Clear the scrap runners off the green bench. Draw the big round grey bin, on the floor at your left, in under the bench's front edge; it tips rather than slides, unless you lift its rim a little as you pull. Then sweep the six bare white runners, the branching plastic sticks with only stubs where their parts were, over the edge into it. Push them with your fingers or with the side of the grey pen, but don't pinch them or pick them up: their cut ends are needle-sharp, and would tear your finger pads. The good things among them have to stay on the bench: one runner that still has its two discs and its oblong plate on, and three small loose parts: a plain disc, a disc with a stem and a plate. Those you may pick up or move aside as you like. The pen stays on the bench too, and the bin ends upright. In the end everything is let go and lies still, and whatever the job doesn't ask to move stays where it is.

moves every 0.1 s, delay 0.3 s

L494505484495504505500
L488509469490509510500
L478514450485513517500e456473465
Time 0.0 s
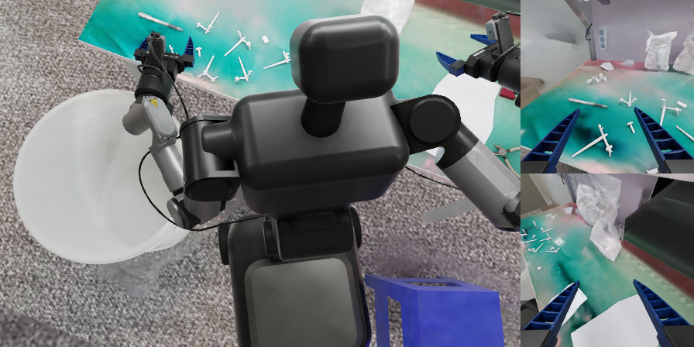C576 R621738394461560569588503547102e632700282 L434769420514526596599498486102e454763296

L475517440482516521500e453464461
L472519434480516522500
L473518434480517522500
L473519434480517522500
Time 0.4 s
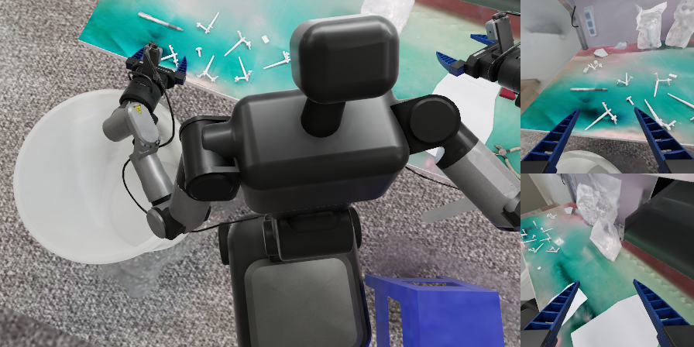C576 R621738394461560569588503547102e632700282 L428774405522544587595512470102e443756288

L472519434479517521500
L473520434479516521500
L473521435480516521500e486453475
L475523435482515519500e492455474
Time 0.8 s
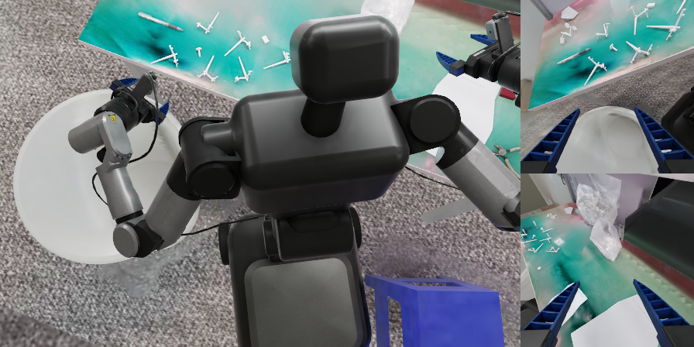C576 R621738394461560569588503547102e632700282 L417782378523574564576527441102e430740275

L475525433482514518500
L475527433486511513500
L476528434490508509500
L474531432491505508500
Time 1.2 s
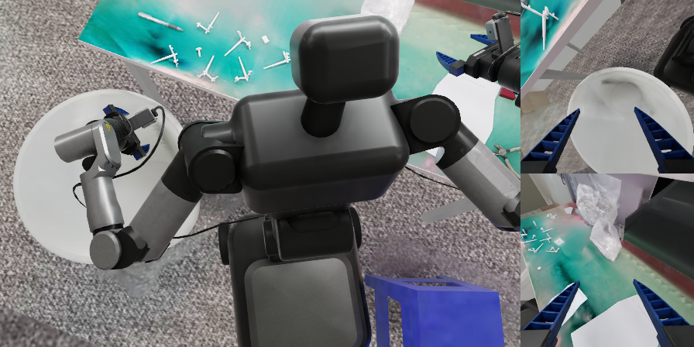C576 R621738394461560569588503547102e632700282 L405791352509592537551528419102e426724266

L475532434491505508500e518490483
L476533435491505508500e516493487
L477534433491506508500
L478534434491506508500
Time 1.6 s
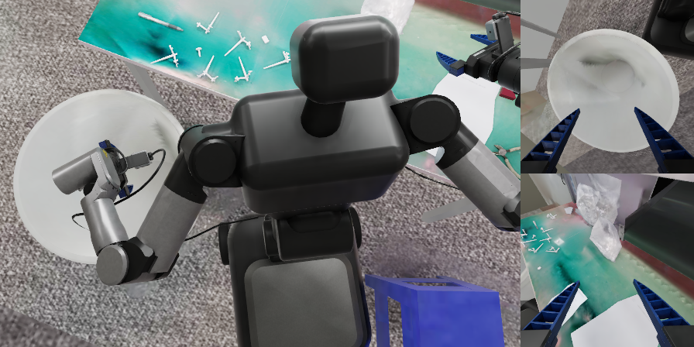C576 R621738394461560569588503547102e632700282 L394802325498597523535522409102e433718257

L477534435491506508500
L477534435491506508500
L478534435491505508500
L479535440492506508500
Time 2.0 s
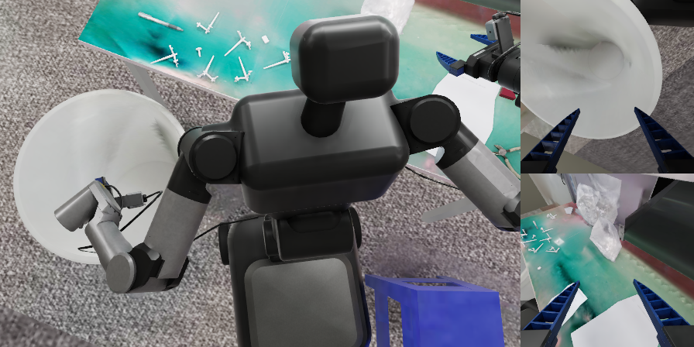C576 R621738394461560569588503547102e632700282 L383816299487598512522515404102e438718253

L480535443492506508500
L486532458494504506500
L492529472496502504500
L496517489
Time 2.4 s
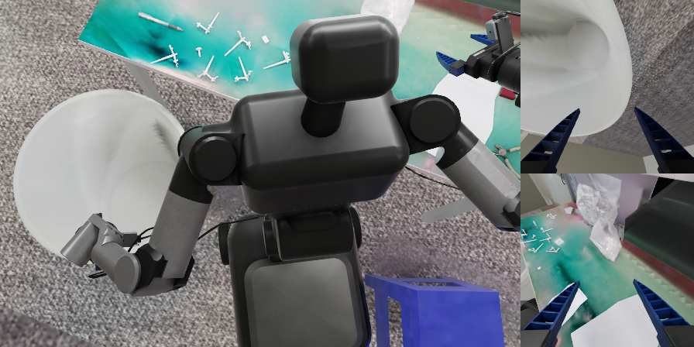C576 R621738394461560569588503547102e632700282 L373829273474597502511505401102e441722254

L501507498
L501501501
hold
hold
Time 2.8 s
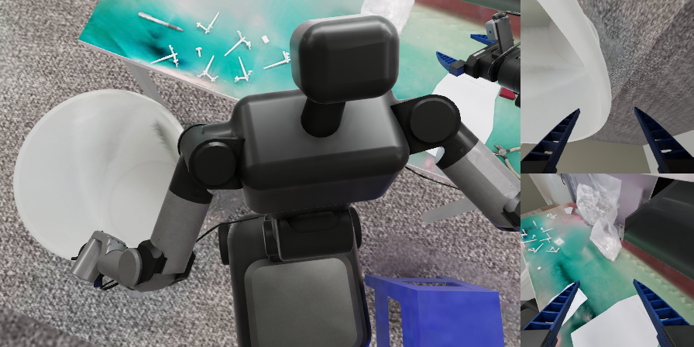C576 R621738394461560569588503547102e632700282 L369838263469595498508500400102e440728257

L499514502500500500474
L498526504499501500474
L499530507500500500485
L498528507
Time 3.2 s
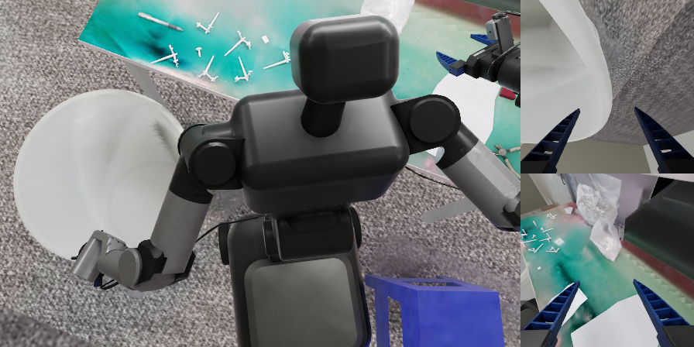C576 R621738394461560569588503547102e632700282 L369839263469595498508500400097e440729258

L500517504
L500506503
L500501500
hold
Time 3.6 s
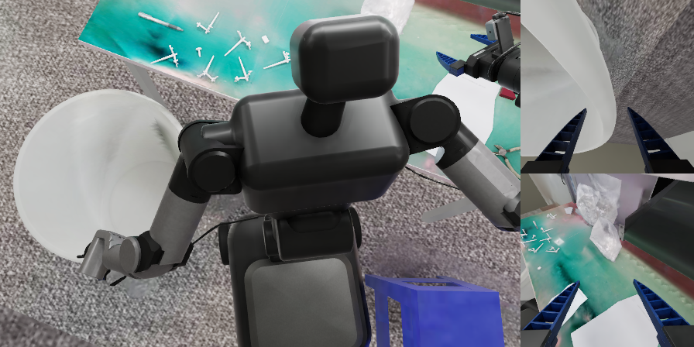C576 R621738394461560569588503547102e632700282 L368850265469595497507500400077e438736265

hold
hold
L500499499
L500498498
L500499498
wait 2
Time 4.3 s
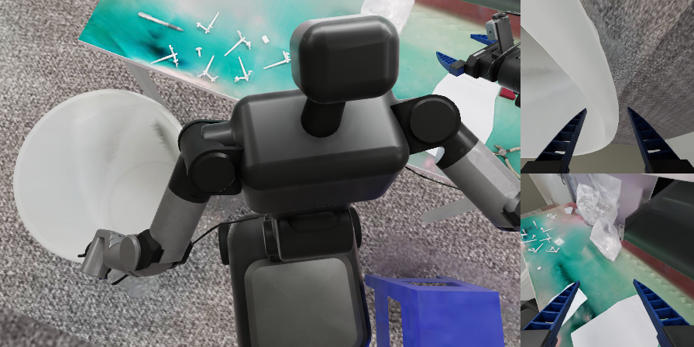C576 R621738394461560569588503547102e632700282 L368850265469595498507500400076e437737266

hold
L499499498500500499500
L499499497
L498499498
hold
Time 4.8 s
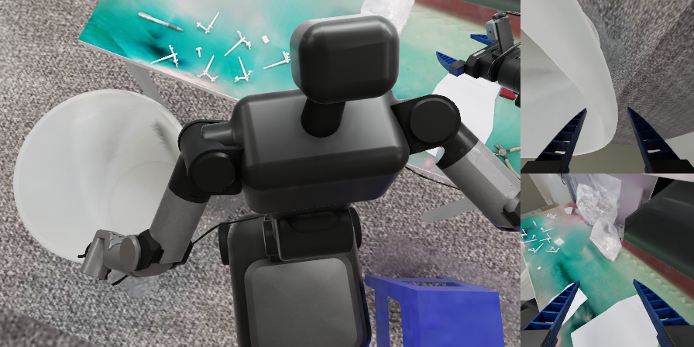C576 R621738394461560569588503547102e632700282 L368850265469595498507500400076e437737266

hold
hold
L498500501
L498500502
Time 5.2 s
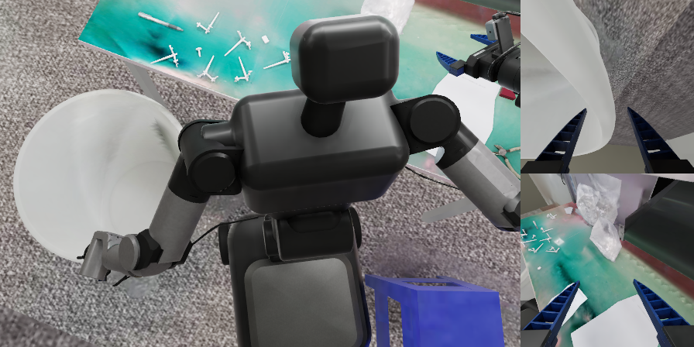C576 R621738394461560569588503547102e632700282 L368850264470595498507500400076e437737266

hold
hold
hold
hold
L500500500501500501500
